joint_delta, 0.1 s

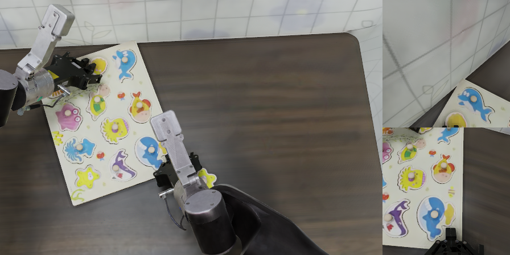R joints 19 12 -54 -97 60 44 -55, 429 40 17, 62 22 -76, 33 -94 0, 0. L joints -58 31 72 -42 -49 19 -30, 639 197 24, 54 -47 -70, -66 -75 0, 11. Camera 163 23 978, 32 -3 -95, -8 -100 0

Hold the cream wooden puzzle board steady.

R500499499505502503500501 L500504501496500504501489
